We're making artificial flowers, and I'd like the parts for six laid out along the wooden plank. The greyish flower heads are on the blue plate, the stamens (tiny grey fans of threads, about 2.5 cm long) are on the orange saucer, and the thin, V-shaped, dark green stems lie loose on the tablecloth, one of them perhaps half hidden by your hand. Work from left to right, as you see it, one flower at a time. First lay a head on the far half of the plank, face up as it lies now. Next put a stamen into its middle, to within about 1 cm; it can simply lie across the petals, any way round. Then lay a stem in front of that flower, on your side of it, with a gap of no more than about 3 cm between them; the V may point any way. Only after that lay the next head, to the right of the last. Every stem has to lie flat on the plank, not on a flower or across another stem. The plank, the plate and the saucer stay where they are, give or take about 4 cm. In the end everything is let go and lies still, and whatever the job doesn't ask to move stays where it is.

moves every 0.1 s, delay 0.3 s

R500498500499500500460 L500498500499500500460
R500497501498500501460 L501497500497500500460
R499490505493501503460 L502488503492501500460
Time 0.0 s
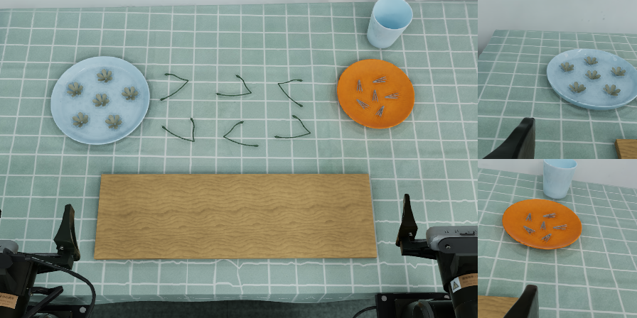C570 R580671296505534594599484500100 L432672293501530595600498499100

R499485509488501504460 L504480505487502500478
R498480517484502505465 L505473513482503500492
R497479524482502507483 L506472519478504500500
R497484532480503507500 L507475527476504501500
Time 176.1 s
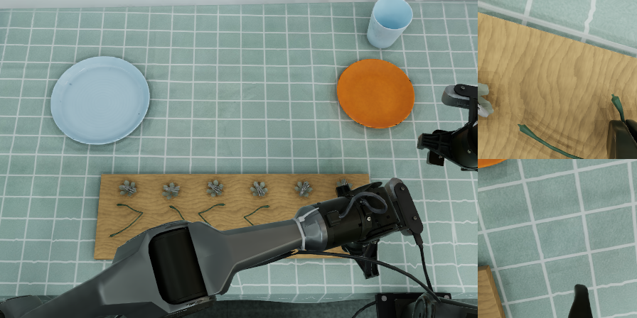C570 R591687317502599511598500482049 L554705287514599504525500403001

L500501501
hold
hold
hold
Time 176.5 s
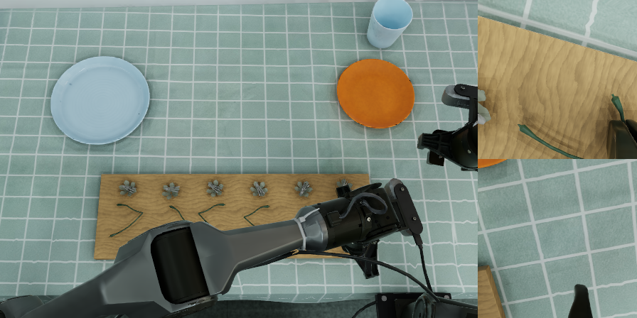C570 R591687317502599511598500482049 L554706287515599504525500403001

L499500500500499501514
L499499500500499501513
L497493500500499501508
L496485500
L485477502500497501500
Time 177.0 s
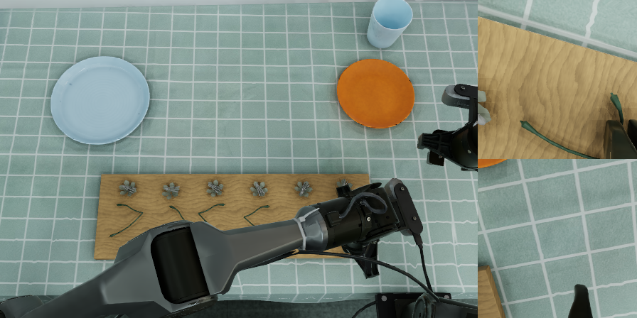C570 R591687317502599511598500482049 L554707287515599504525500403009

L475470504500493501500
L452470510499486501538
L435475514499480501538
L424483519499475501523
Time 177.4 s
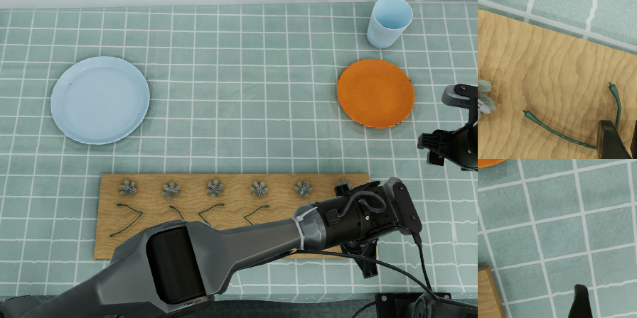C570 R591687317502599511598500482049 L552703287514599504526500403013

L422489521499473500500
L421492522500473500500
L420493521501473500500
L420493521501473500500
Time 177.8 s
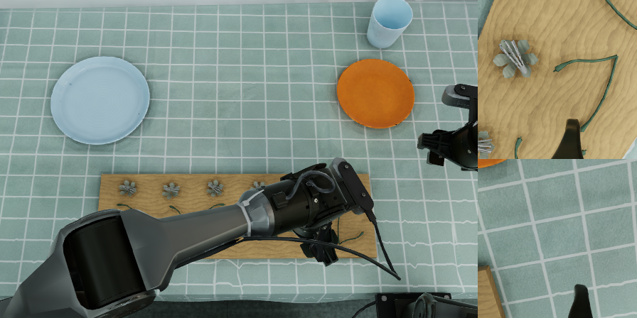C570 R591687317502599511598500482049 L530696291510599504546499411050

L420492521501473500500
L419493522501473500500
L418493521502473501500
L418494521502473501500
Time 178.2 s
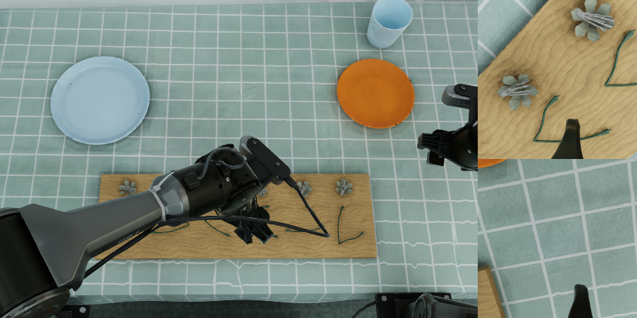C570 R591687317502599511598500482049 L502694296507600505572498430050

L418494520502474501500
L417494520502474501500
L417493520502475501500
L417493520502476501500
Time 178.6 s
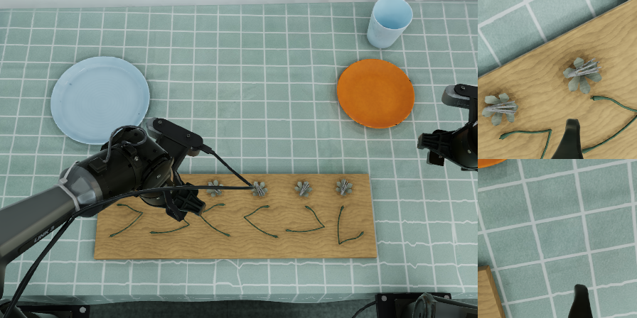C570 R591687317502599511598500482049 L474692302505600508590499457050

L416494518502476501500
L424495515502479501500
L432495512501481501500
L454496508501488501500
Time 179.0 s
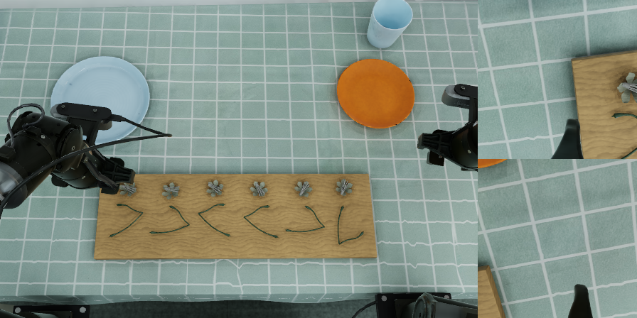C570 R591687317502599511598500482049 L446690309502599511599499488050

L472496506501493501500
L488498503
L495499502
L498499502
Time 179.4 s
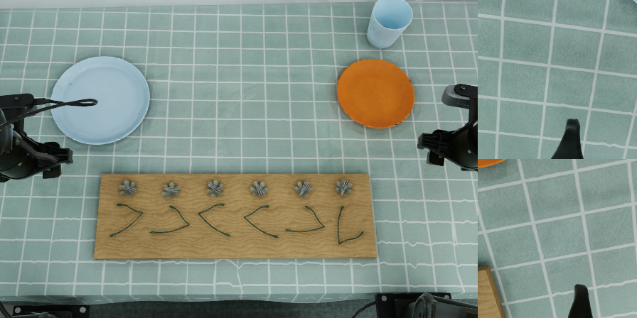C570 R591687317502599511598500482049 L425689312499599513600500509050

hold
hold
hold
hold
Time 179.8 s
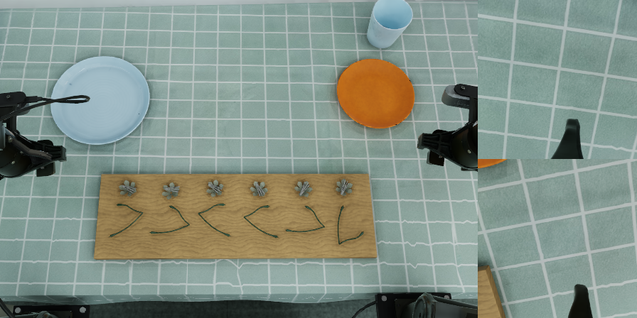C570 R591687317502599511598500482049 L423688313498599513599500511050

hold
hold
hold
hold
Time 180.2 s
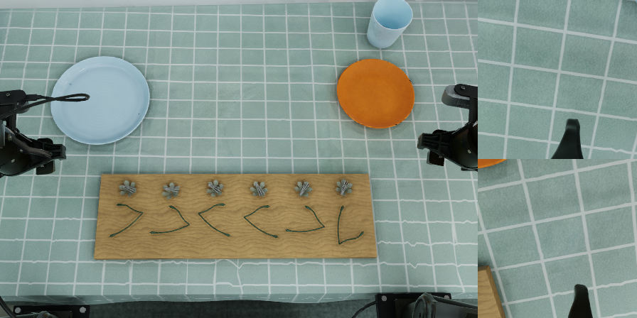C570 R591687317502599511598500482049 L423688313498599513599500511050

hold
hold
hold
hold
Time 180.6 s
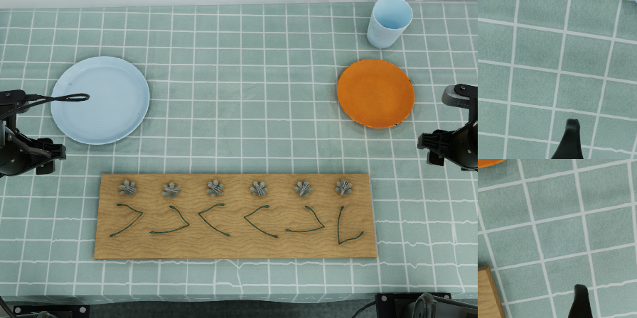C570 R591687317502599511598500482049 L423688313498599513599500511050

hold
hold
hold
hold
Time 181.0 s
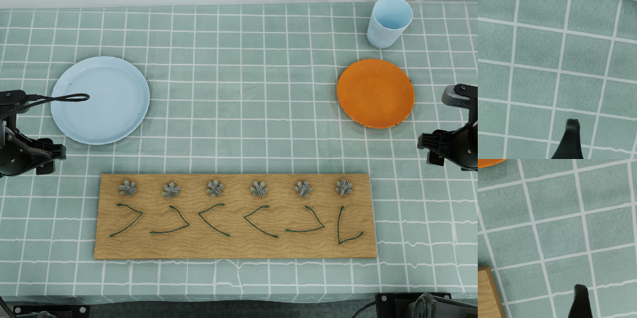C570 R591687317502599511598500482049 L423688313498599513599500511050

done
